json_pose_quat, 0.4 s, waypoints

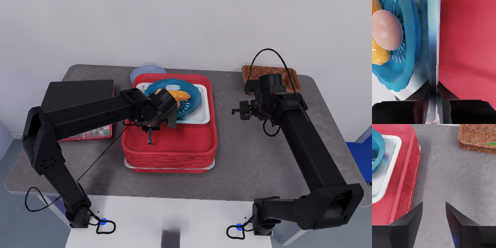R 306 -253 247, 64 9 -77, 13 -99 0, 37. L 303 91 175, 57 6 -82, -82 -2 -57, 5. Camera -273 -23 840, 65 -1 -76, 3 -100 4
{"right": {"position": [0.306, -0.253, 0.247], "rotation": [0.024, -0.938, -0.062, -0.341], "gripper": 0.037}, "left": {"position": [0.303, 0.091, 0.175], "rotation": [0.228, -0.688, 0.660, -0.196], "gripper": 0.005}}

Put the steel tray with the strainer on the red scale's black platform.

{"left": {"position": [0.309, 0.089, 0.183], "rotation": [0.235, -0.692, 0.649, -0.212], "gripper": 0.000}}
